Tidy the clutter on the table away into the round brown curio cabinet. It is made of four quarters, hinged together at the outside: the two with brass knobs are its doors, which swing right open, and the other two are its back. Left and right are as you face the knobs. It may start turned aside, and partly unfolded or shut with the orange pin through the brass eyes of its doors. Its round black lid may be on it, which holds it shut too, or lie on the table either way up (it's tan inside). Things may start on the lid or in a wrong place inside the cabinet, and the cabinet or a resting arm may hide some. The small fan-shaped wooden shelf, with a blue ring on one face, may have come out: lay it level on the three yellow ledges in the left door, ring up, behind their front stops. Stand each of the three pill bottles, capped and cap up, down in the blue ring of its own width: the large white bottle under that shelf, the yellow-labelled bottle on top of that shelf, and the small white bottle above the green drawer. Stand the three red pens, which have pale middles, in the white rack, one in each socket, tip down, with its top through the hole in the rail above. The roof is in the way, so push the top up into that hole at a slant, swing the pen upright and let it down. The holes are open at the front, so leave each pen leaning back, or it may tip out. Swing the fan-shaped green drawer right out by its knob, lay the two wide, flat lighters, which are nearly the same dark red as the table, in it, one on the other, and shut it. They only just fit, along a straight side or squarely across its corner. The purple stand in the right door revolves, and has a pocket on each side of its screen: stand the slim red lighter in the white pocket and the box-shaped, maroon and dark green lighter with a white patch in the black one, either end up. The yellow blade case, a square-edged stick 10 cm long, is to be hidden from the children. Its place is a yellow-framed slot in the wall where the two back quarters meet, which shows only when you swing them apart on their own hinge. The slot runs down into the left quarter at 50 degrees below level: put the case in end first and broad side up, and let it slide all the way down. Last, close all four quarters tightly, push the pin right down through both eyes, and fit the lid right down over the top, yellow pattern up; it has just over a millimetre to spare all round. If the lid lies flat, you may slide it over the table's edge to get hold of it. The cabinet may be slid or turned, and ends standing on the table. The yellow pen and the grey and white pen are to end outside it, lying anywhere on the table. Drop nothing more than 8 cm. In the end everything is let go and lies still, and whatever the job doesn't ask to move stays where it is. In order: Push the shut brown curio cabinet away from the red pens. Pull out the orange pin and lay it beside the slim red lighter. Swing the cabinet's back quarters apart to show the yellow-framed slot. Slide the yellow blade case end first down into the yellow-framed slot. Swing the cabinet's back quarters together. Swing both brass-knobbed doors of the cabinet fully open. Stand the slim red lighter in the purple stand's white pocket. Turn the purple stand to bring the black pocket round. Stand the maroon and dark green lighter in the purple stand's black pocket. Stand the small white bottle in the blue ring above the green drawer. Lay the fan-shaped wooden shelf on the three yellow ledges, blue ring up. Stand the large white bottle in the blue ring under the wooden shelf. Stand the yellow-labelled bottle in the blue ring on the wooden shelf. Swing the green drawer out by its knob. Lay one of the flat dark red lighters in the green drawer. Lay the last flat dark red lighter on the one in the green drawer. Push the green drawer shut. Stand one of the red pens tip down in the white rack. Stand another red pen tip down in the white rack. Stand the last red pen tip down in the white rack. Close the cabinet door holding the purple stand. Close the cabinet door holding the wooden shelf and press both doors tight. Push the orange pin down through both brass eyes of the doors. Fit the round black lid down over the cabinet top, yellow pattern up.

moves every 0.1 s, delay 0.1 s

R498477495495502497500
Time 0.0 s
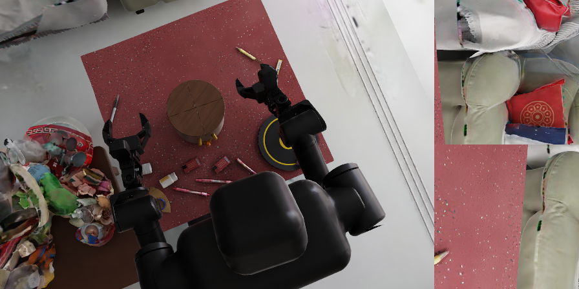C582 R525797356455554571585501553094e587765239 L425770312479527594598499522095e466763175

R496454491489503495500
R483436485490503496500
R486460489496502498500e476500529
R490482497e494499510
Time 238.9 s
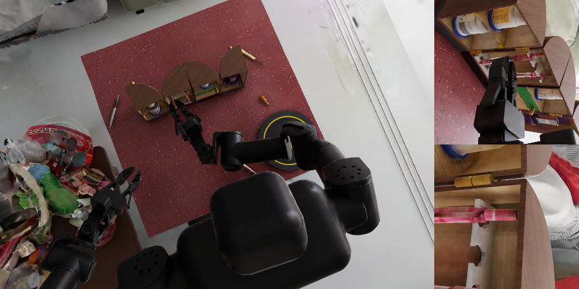C582 R459808329448527581584503553009e566757279 L433784265543547577587500451017e402691167

R500502502504500501500
R499502500504500501500
R500501501504500500500
R500502501504500500500
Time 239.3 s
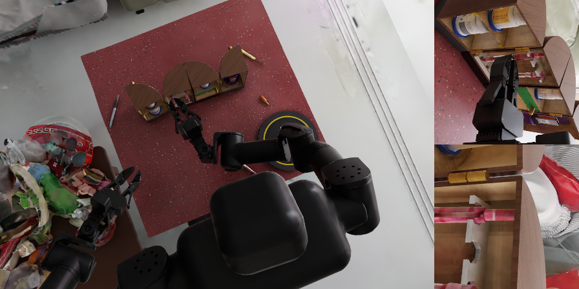C582 R459808331448521582585502553009e564757277 L433784265543547577587500451017e402691167

R500501501504500501500
R500502500504500501500
R500502500
R500502499
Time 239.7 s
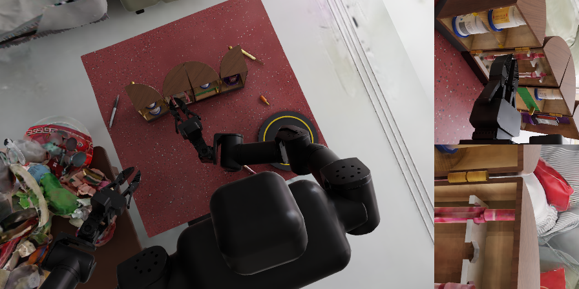C582 R458808331448516584585500553009e562758275 L433784265543547577587500451017e402691167

R500503499
R500505499
R501507498499500499500
R501507498
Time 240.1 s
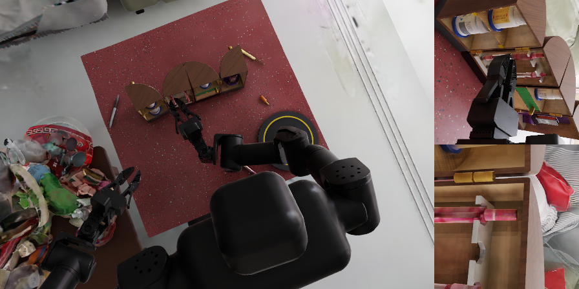C582 R458809331448516584585500553009e561758274 L433784265543547577587500451017e402691167

R500507499498500500500
R500507499
R501506502497500499500
R500506502496500498500
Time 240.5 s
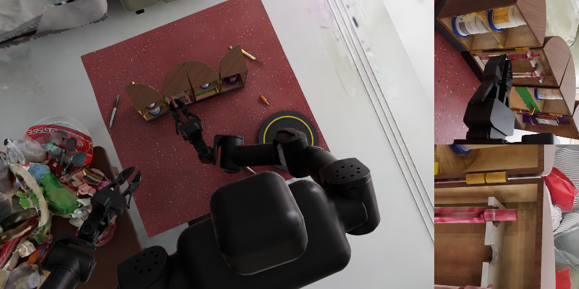C582 R458812331447518583585501553009e561758274 L433784265543547577587500451017e402691167

R500503501
R501502501
R501502500
R501502500
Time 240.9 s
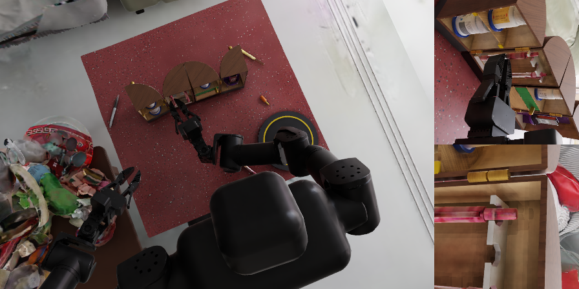C582 R458812331448520583585501553009e561758274 L433784265543547577587500451017e402691167

R501502501
R501502501
R501502500
R501502500
R501502501
R501502501
R501502500
R501502500
R501502501
R501502501500500499490 L491499511500507500500
R501501500 L481497522500513500500
R501501500499500499492 L478496522501509502500
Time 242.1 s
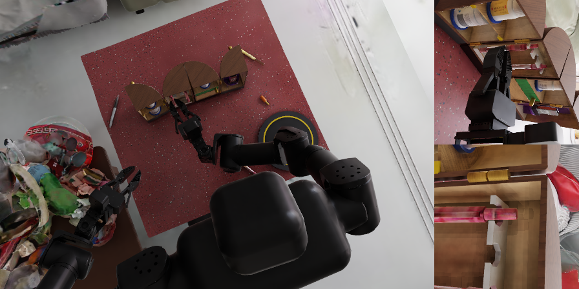C582 R458812331448521583585501553009e561758274 L432784267550547573583498445017e401693168

R501501500499500500492 L478497522501509502500
R501501500500500500492 L478498523500513500500
L478496523501510501500
R500501500500500500514 L487499511501503502500
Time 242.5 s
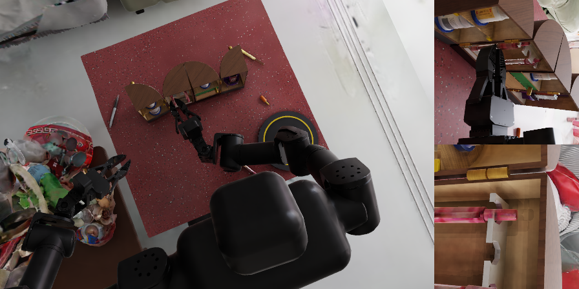C582 R458812332448521583585501553009e562758275 L425782276561547564573499431017e399698175

R500501499500500500510 L495501502
R500501499500500500508
hold
hold
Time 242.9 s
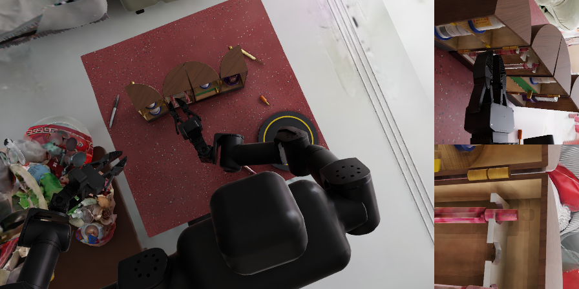C582 R458812332448521583585501553017e561758274 L423782278561547564572500430017e399700176

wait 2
R501504499
R502507497
R504510495
R504510493
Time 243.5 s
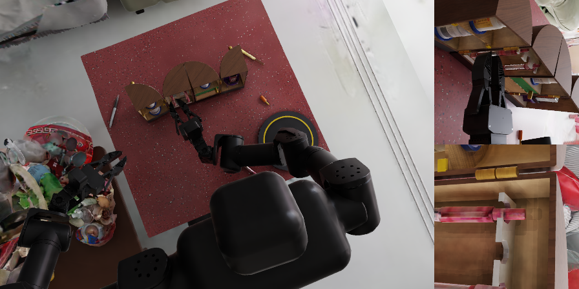C582 R459814331448521583585502553017e561758273 L423782278561547564572500431017e399700176

R509507486
R512503479
R518503474497499497513
R520503472495499496513
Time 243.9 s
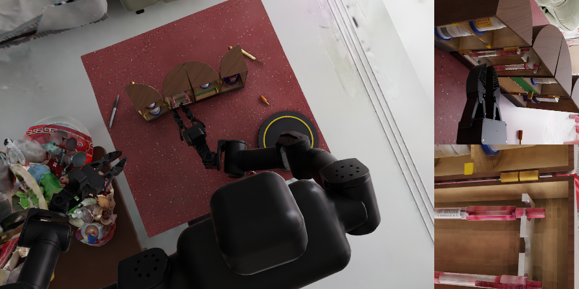C582 R463816325448522583585501553019e565759272 L423782278561547564572500431017e399700176

R525502474491498492510
R526502474486496489500
R527497478485496488500e543489517
R525495478486496488500e535489513
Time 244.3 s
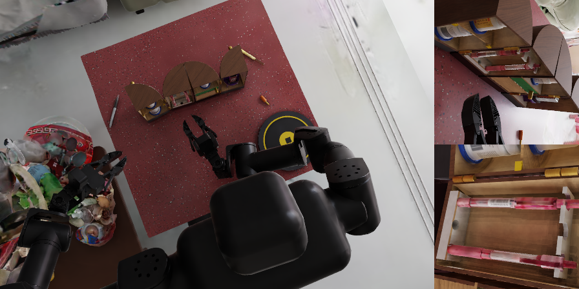C582 R474819315450541576583497556029e580758278 L423782278561547564572500431017e399700176

R527497478485497489500
R527497478486497488500
R526495480486497488500
R525495480486496488500
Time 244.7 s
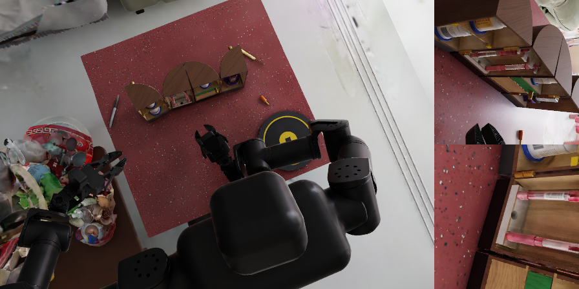C582 R486820304457565562579494561030e591753283 L423782278561547564572500431017e399700176

R527496482487496488500
R527497482487497488500e513491506
R527497481486497488500e511493504
R527498480486497488500
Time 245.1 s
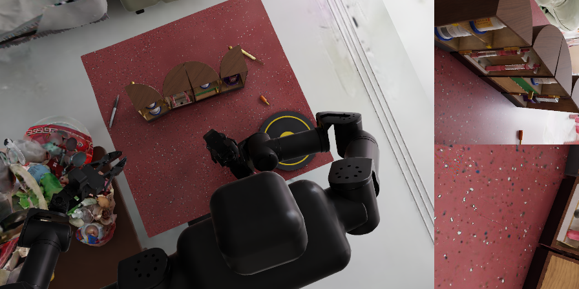C582 R497820295468584545575493566030e597748287 L423782278561547564572500431017e399700176

R528498481486497488500
R528498482487497488500
R528498483487497487500
R528499482486496487500
